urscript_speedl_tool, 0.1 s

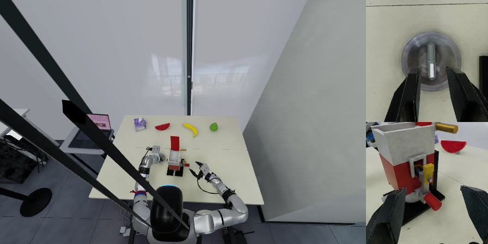R 48 864 387, -74 12 66, 66 -1 75, 60. L -208 942 496, 3 83 56, 100 0 -6, 26. Camera 1005, -2 74 67, 100 3 0

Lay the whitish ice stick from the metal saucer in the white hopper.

speedl(in_tool([0.000, 0.000, 0.000, 0.00, 0.00, 0.00]), a=5) # right
rq_move(69) # right
speedl(in_tool([0.001, 0.008, 0.002, -0.06, 0.01, 0.00]), a=5) # left
rq_move(172) # left
